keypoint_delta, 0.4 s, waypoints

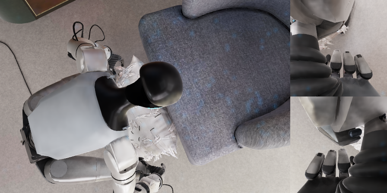R 23 1330 21, -56 67 49, -75 -66 6, 84, tips -18 -50 141, -18 -158 133, 4 -85 87, 19 -87 83, 34 -91 75. L -139 1327 435, -13 76 -63, 43 62 66, 84, tips -24 56 135, -23 162 131, 0 94 84, 15 96 80, 30 99 73. Camera 1622, 0 97 23, 100 0 0

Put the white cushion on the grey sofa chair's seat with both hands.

R515494521505508487496518475 L519498496488505513476510516
